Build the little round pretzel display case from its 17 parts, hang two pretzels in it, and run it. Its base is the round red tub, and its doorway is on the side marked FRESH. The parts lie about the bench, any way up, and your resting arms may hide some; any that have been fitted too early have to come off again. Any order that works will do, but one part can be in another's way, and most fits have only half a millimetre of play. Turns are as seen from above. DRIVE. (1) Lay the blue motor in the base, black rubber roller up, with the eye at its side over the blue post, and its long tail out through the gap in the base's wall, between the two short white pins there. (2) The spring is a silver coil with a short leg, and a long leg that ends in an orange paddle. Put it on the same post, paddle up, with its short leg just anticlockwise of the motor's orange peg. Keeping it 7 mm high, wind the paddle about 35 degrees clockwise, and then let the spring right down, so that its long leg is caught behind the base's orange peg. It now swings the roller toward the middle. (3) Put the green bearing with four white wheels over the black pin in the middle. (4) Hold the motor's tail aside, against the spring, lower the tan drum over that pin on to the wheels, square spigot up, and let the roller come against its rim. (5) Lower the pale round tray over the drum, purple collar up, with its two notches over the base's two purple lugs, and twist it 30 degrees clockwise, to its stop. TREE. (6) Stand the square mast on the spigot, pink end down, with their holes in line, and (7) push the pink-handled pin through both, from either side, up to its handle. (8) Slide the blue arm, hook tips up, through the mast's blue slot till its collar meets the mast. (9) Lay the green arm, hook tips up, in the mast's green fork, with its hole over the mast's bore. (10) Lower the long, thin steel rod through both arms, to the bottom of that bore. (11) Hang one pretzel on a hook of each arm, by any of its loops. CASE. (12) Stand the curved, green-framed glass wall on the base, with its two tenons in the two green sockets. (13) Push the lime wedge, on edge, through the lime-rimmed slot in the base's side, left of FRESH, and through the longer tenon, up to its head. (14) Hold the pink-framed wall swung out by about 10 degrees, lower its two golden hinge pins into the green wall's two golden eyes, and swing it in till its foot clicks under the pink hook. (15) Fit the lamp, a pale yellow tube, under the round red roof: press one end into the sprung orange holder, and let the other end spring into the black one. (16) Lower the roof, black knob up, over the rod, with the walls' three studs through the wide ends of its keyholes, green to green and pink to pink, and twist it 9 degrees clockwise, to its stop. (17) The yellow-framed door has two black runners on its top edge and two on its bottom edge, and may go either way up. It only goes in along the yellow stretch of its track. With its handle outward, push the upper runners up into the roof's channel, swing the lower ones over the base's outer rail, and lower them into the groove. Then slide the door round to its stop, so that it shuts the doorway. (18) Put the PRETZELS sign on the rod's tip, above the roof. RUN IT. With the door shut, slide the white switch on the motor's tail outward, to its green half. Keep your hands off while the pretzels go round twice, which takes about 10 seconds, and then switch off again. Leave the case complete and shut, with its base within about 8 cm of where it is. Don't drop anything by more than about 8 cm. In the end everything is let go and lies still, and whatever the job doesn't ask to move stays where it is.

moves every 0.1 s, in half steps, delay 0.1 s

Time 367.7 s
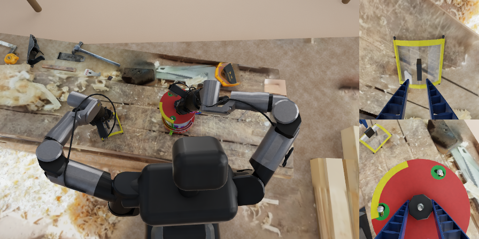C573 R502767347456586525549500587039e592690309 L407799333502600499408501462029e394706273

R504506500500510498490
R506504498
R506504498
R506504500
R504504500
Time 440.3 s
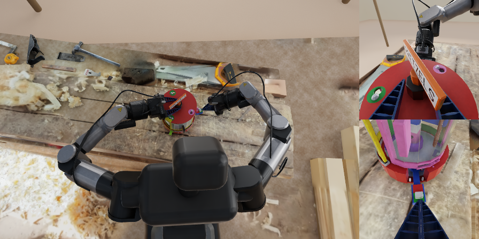C573 R537811356426566492482492598000e602734304 L504766347593524528529500404040e399739276

L500500500500500500490
L500500500500500500490
L500498500500500500490
L500494500
R498500500 L500494500
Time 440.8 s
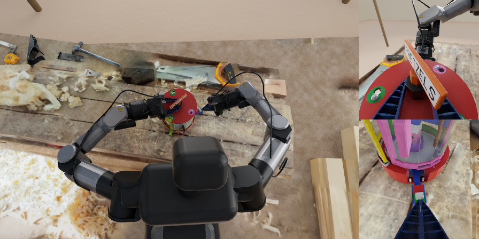C573 R537811356426566492482492598000e602734304 L504766347593524528529500404036e399739276

R496500498
R494500498
R492500497
R492500497
R492500497
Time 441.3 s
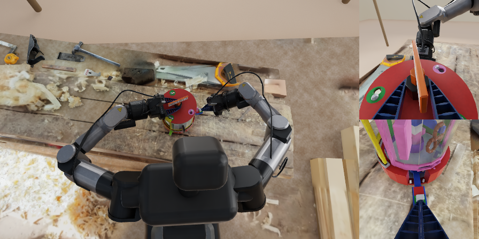C573 R536811355426567492482492598000e603734304 L504766347593525528529500404036e399738276

R492500497
R490500497
R488498497
R486498495
R482498495 L500500502
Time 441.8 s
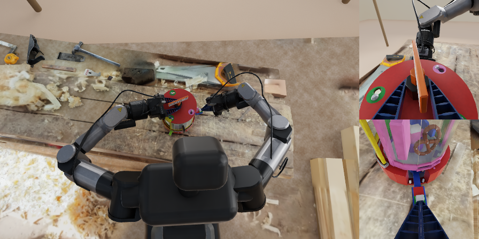C573 R535811355426567493483492598000e603733304 L504765347593524528529500404036e399738276

R480498495 L500502502
R480496493
R480496493
R484496495 L500504500
R486496495 L500504500
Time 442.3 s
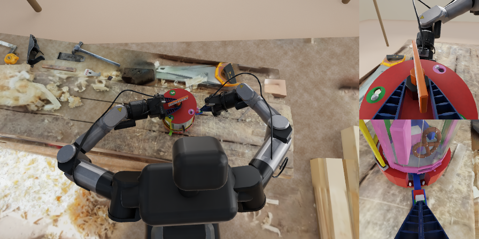C573 R534812355427567493483492598000e603733304 L504765347593524528529500404036e399738276

R486496495 L500504498
R486496495
R486496495
R486496495
R488496495
R488496495
R488496495
R488496495
R488496495
R488496495
R488496495
R488496495
R488496495
R486496495
R484496495
R482496493
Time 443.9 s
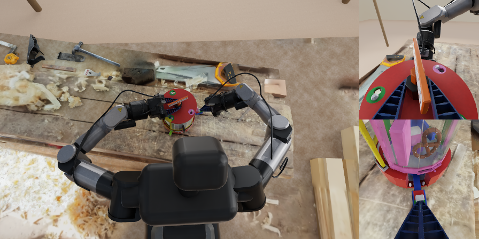C573 R533812355427567493483492598000e603733304 L504766347593524528529500404036e399739276

R482496493
R482496493
R484496493
R484496493
R484496493498496502500
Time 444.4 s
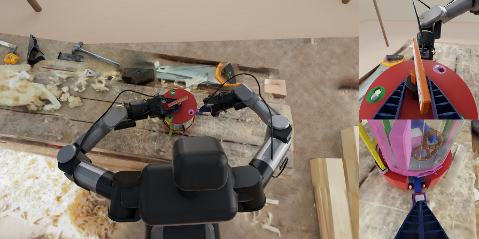C573 R532812355427567493483492598000e603733304 L504766347593524528529500404036e399739276

R484496495
R486496495
R502494498
R518492503
R516494505
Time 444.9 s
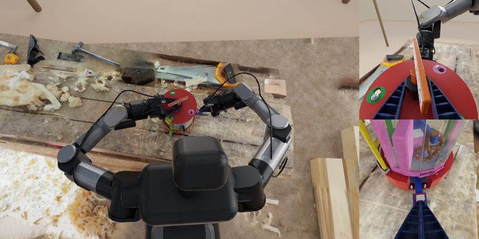C573 R533811354426567491481492598000e602733305 L504766347593524528529500404036e399739276

R533480512500502500520
R551462514500500500520
R539470517502502500514
R509486509
R496496502
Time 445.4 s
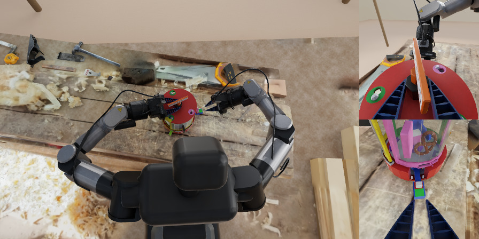C573 R541806356426567491481493598019e604731304 L504766347593524528529500404036e399739276

R498496502
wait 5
R494500494494502504500e500504498
R482502475479510513500e500514494
R465504451460520523500e503526488
R457506433444528530500e505538480
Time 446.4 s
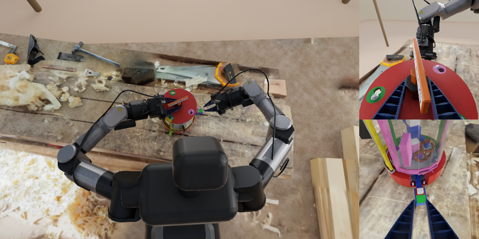C573 R537805353421560489487501599019e604733303 L504766347593524528529500404036e399739276

R455500431433532533500e508546474
R459492435429532537500e506548472
R466486449433532537500e504546470
R479490464440530532500e504540472
R486492475452522527500e502532476
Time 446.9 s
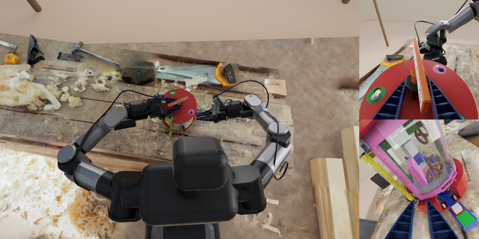C573 R527802341405528489505551586019e605742298 L504766347593524528529500404036e399739276

R493496481471512518500e499522486
R499502492487504507500e500510494
R500504496
R498504498
hold
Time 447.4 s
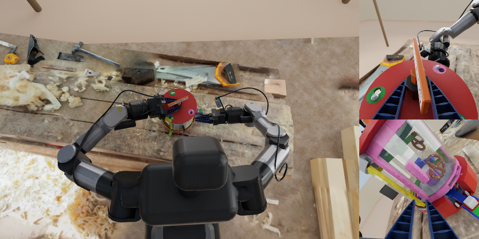C573 R526800338401512495505570571019e606746295 L504766347593524528529500404036e399739276

hold
hold
R492492477508506497481
R485482459514512495481
R484472447516514497492
R480474448516514497500
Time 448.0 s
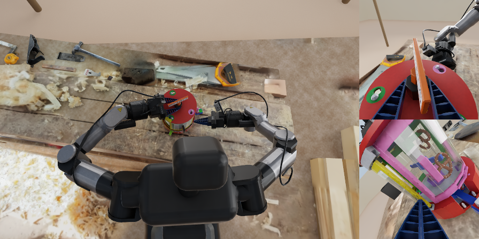C573 R523798333401515501511564576000e613743290 L504766347593524528529500404036e399739276

R473476456514512497500
R471476462514512497500
R466476467514512497500
R466478469512512497500
R466482475514510499500
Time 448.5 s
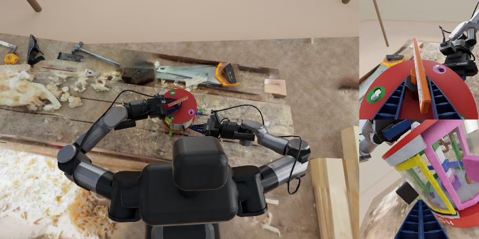C573 R516793325403518516523552583000e622739279 L504766347593524528529500404036e399739276

R469488480516510497500
R467496484518510497500
R465496485520510497500
R461498487522512496500
R459496489523512494500
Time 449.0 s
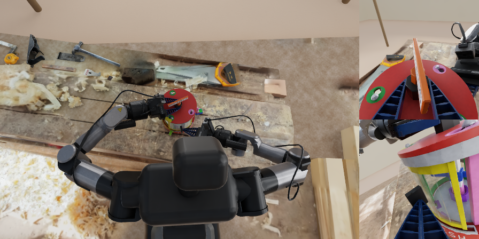C573 R508791321406518528533534588000e623746270 L504766347593524528529500404036e399739276

R458496493523512494500
R460496497525512492500
R460498501523512492500
R460496503521512491500
R464496505521510491500
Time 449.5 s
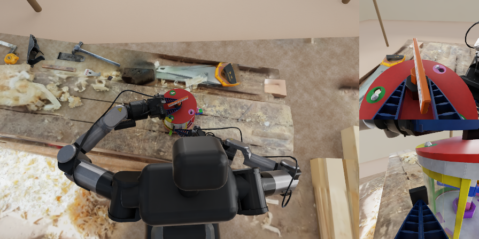C573 R498791321411518542544511589000e616759261 L504766347593524528529500404036e399739276

R468496506519508493500
R482498505510506497500
R494498500
R521490491504506506514
R539480485505510510514
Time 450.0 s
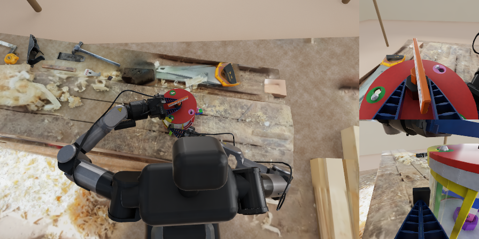C573 R493790322414516549549499587001e610766254 L504766347593524528529500404036e399739276

R553476486505516512511
R557470494507520515500
R556472502507524513500
R556474508507524511500
R534484504504514506500
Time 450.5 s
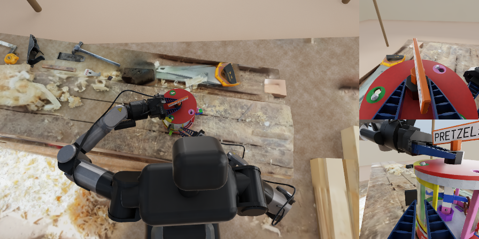C573 R506783321421503562562499579013e608765233 L504766347593524528529500404036e399739276

R527490512502510504500
R527486518504512504500
R529486518504512504500
R517492509502506502500
R513492509502506502500
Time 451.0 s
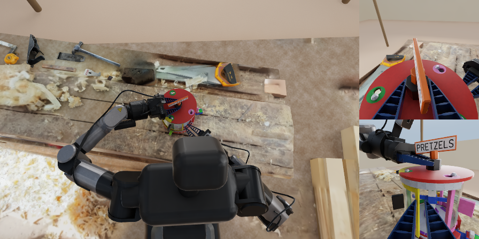C573 R513780324428498569569500572013e604765225 L504766347593524528529500404036e399739276

R513490509502506502500
R513492509502506502500
R511492509
R510494507500504502500
R510494507502506502500
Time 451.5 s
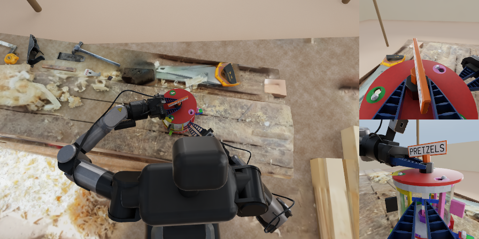C573 R516778326431496572572499569013e603765223 L504766347593524528529500404036e399739276

R510494507502506502500
R510496507
R506500504
hold
hold
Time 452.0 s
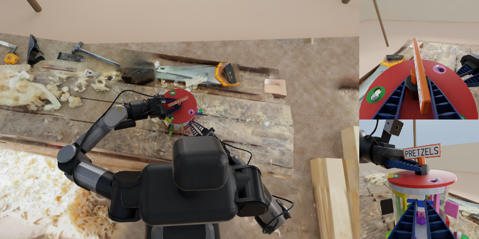C573 R518777327433495574574500567013e601766222 L504766347593524528529500404036e399739276

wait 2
R492500505
R481502511498502502500
R479502513
R481500515
R483498517
R483496517
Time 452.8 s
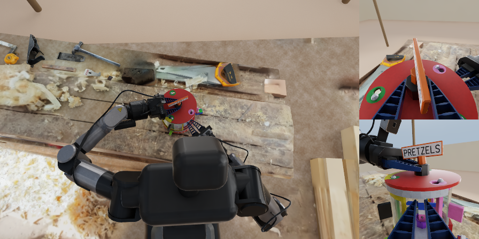C573 R514778330434495575575501566013e599768224 L504766347593524528529500404036e399739276

R487498509
R489500509
R489500509
R489498509
R492500505
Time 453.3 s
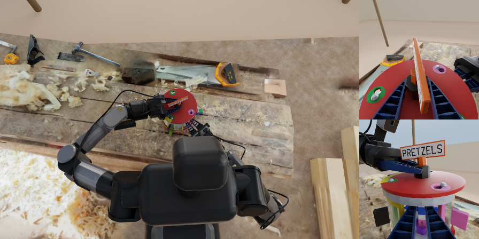C573 R512777333434495575575501566013e598771228 L504766347593524528529500404036e399739276

R492500505
R491500507
R489500509
R491500507
R494500504500500500492
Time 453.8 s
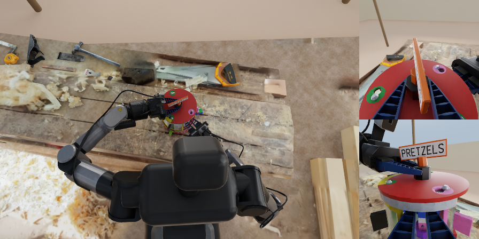C573 R510777335434495575575501566013e597772230 L504766347593524528529500404036e399739276

R496500500500500500492
hold
hold
hold
hold
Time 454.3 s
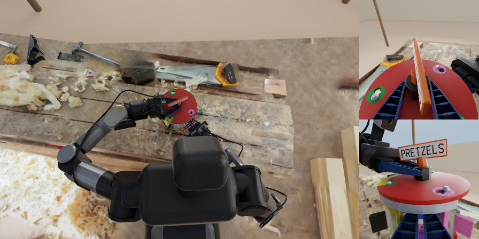C573 R510777336434495575575501566006e596772230 L504766347593524528529500404036e399739276

R498500498500500500505
R500500500
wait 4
R500502500504500502500
R500504500508500505500
R500506500508500505500
R500506502508500507500
R500504502508500507500
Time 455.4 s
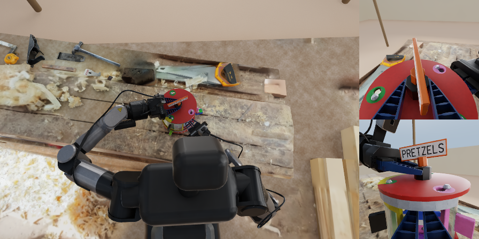C573 R509778336434491575575500566006e594773230 L504766347593524528529500404036e399739276

R500504502510502507500
R500504502506502502500
hold
R502500500
R502498500498500498500
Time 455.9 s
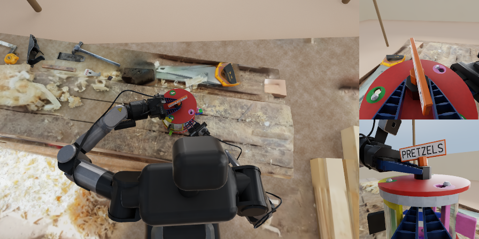C573 R509778336435484574575500566006e590775229 L504766347593524528529500404036e399739276

R502498500496500498500
R500498500496500498500
hold
hold
hold
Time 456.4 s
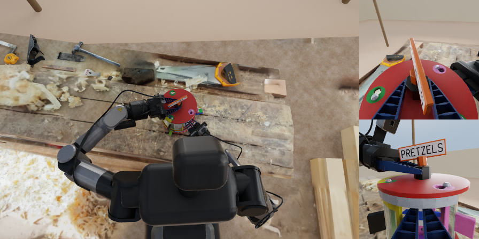C573 R509778336435487575575500566006e591774229 L504766347593524528529500404036e399739276

hold
R500500500500498500508
hold
hold
hold
hold
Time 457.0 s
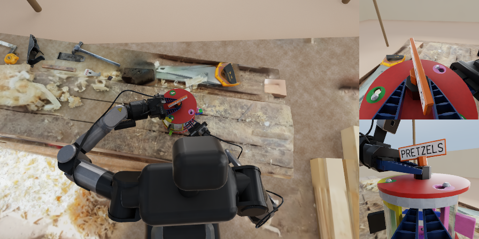C573 R509778336434487574575500566006e592774229 L504766347593524528529500404036e399739276

R500500500500500500509
hold
hold
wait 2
R500500500500500500514
hold
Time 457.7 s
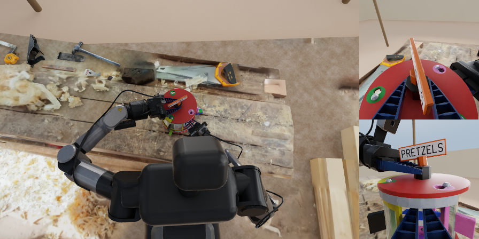C573 R509778336434487574575500566009e592774229 L504766347593524528529500404036e399739276

R502500500500500500496
R502500500500500500490
R502500500500502500495
hold
hold
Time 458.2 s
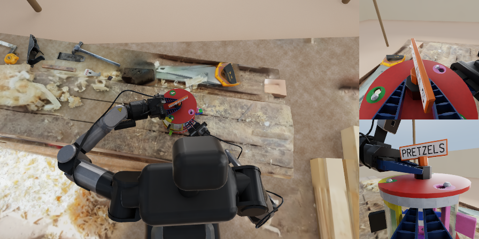C573 R509778336434487574575500566007e592774229 L504766347593524528529500404036e399739276

hold
R500498500500500500506
R500498500500500500506
hold
hold
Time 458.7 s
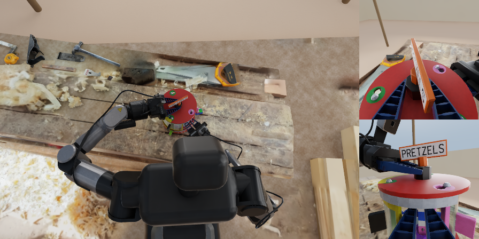C573 R509778336435487575575500566012e592774228 L504766347593524528529500404036e399739276

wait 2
R509502491
R517504481
R526506472
R531506466
R533510464498496498500
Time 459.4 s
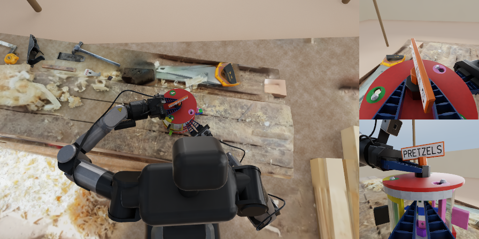C573 R513779332434487574575500566012e594771225 L504766347593524528529500404036e399739276

R536514467498494498500
R531518482496486494500
R527524494493476491500
R524524506493470487500
R523524512493466485500
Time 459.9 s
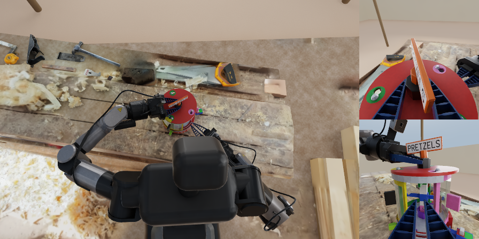C573 R520783326425493566566500575012e607763228 L504766347593524528529500404036e399739276

R519522513493466487500
R517524513491468489500
R513524513485472491500
R511522515480474495500
R507518515478476498500
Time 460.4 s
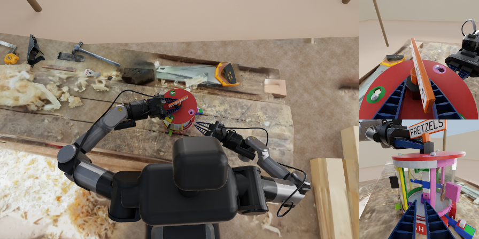C573 R525789329410506542543506590012e622753251 L504766347593524528529500404036e399739276

R505520516476478498500
R503518518472482500500
R501516518470484502500
R501516516470484502500
R501516518470484502500
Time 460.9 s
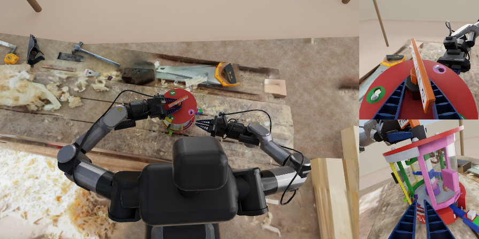C573 R526794332404513523526531591012e622748268 L504766347593524528529500404036e399739276

R499516518470484502500
R497516518470484504500
R499510512484490501500
R499510512486492501500
R499510508480490503500
